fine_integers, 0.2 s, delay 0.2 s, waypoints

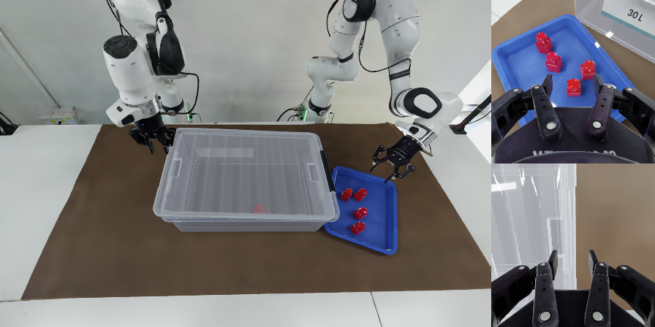R 543 -318 266, 2 0 -100, -4 -100 0, 44. L 575 474 146, 41 -57 -71, -81 -58 0, 59. Camera 1050 -68 864, -60 4 -80, 3 100 3
54332,-31823,26639,31397,-652,350,4391,57450,47380,14560,23309,-11959,9617,5887

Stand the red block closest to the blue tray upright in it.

55026,-31536,27121,31474,-617,261,4474,57453,47385,14477,23322,-11915,9522,5833
